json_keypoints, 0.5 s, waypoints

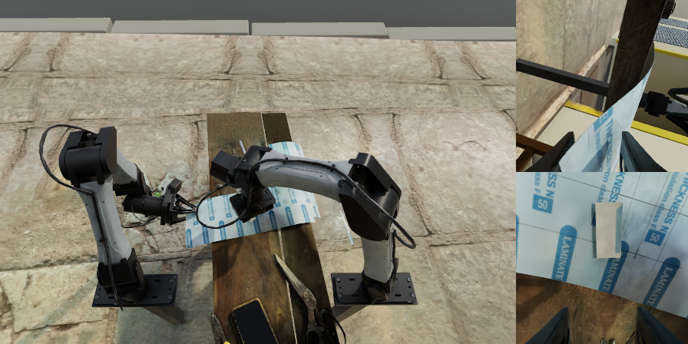R 181 6 78, 0 2 -100, 48 -88 -2, 43. L 231 190 -14, -5 -96 -26, 18 -27 95, 30. Camera -180 -7 873, 53 0 -85, -1 -100 0
{"right": {"points": [180.9, 3.8, 198.0, 166.4, 34.1, 78.6, 196.4, -21.2, 77.5]}, "left": {"points": [237.4, 305.9, 18.0, 235.9, 183.6, 10.2, 226.9, 197.0, -37.2]}}

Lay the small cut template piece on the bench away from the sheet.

{"right": {"points": [206.3, 17.6, 188.5, 190.4, 44.4, 68.6, 220.7, -9.9, 68.5]}, "left": {"points": [237.4, 305.9, 18.0, 234.3, 186.0, 1.6, 228.5, 194.6, -28.7]}}
